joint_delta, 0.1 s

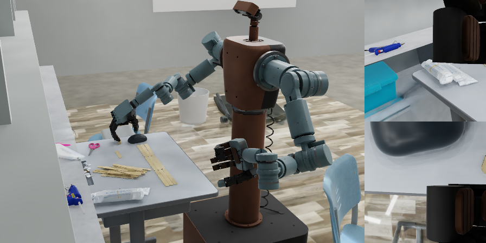R joints 141 -72 17 78 0 -67 -120, 507 -319 49, -52 -10 -85, -77 50 40, 85, tips -76 -61 117, -97 -157 118, -75 -173 114, -14 -82 63, 5 -92 53. L joints -93 -52 -126 80 -105 -132 -15, 358 419 150, 94 -1 -33, -1 -100 0, 147, tips -81 47 121, -118 210 87, -92 222 82, -12 82 61, 8 92 53. Camera 938 1682 849, -32 -88 -34, -94 34 0

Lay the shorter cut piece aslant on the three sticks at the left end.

R492493495506487495512502t500500500i500501500r500500500l500500500 Lm500500500r500500500
